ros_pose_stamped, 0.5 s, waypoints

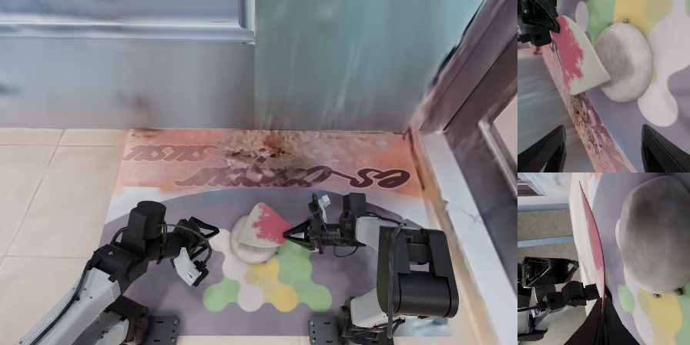R 220 -113 93, 11 95 -28, -6 -27 -96, 2. L 191 90 132, 39 -70 -59, -32 50 -80, 60. Camera -110 -25 861, 57 -1 -82, 0 -100 1
right_pose: {position: {x: 0.2201, y: -0.1129, z: 0.0933}, orientation: {x: -0.796, y: 0.059, z: -0.026, w: 0.601}}
right_gripper: {position: 0.0021}
left_pose: {position: {x: 0.1908, y: 0.0899, z: 0.1317}, orientation: {x: -0.240, y: 0.860, z: -0.438, w: 0.103}}
left_gripper: {position: 0.0596}

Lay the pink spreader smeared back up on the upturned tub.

right_pose: {position: {x: 0.2251, y: -0.1122, z: 0.0977}, orientation: {x: -0.791, y: 0.055, z: -0.027, w: 0.609}}
right_gripper: {position: 0.0000}
left_pose: {position: {x: 0.1938, y: 0.0903, z: 0.1399}, orientation: {x: -0.238, y: 0.857, z: -0.441, w: 0.116}}
left_gripper: {position: 0.0600}
